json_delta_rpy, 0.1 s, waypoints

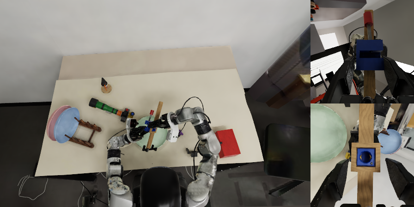R 296 9 228, 0 76 -65, -20 64 74, 58. L 299 43 194, 18 -74 65, -19 62 76, 41. Camera 29 24 1023, 43 -3 -90, -3 -100 1

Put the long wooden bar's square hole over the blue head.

{"right": {"position": {"x": 0.1, "y": -22.9, "z": 14.0}, "rotation": {"roll": 0.0, "pitch": -0.2, "yaw": 0.2}, "grip": 0.66}, "left": {"position": {"x": 0.8, "y": 2.3, "z": -0.2}, "rotation": {"roll": -0.2, "pitch": 0.1, "yaw": 0.9}, "grip": 0.00}}
